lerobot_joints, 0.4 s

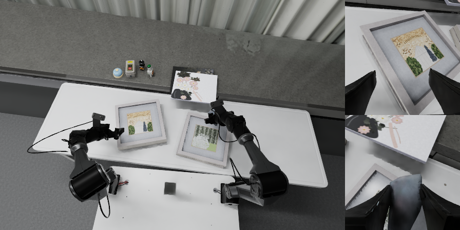R joints 16 80 -53 3 24 -11, 353 -194 163, 63 19 -75, 36 -93 7, 40. L joints 41 70 -29 -55 55 81, 246 303 131, 60 -37 -71, -28 -93 25, 85. Camera -110 6 1001, 46 1 -89, 7 -100 2
{"right_j1.pos": 16.5, "right_j2.pos": 80.0, "right_j3.pos": -52.8, "right_j4.pos": 2.5, "right_j5.pos": 24.4, "right_j6.pos": -11.4, "right_grip.pos": 40, "left_j1.pos": 41.3, "left_j2.pos": 70.4, "left_j3.pos": -28.8, "left_j4.pos": -55.0, "left_j5.pos": 54.5, "left_j6.pos": 80.9, "left_grip.pos": 86}

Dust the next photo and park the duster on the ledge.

{"right_j1.pos": 11.1, "right_j2.pos": 88.4, "right_j3.pos": -64.9, "right_j4.pos": 3.1, "right_j5.pos": 27.8, "right_j6.pos": -11.5, "right_grip.pos": 0, "left_j1.pos": 41.3, "left_j2.pos": 70.4, "left_j3.pos": -28.8, "left_j4.pos": -55.0, "left_j5.pos": 54.5, "left_j6.pos": 80.9, "left_grip.pos": 85}
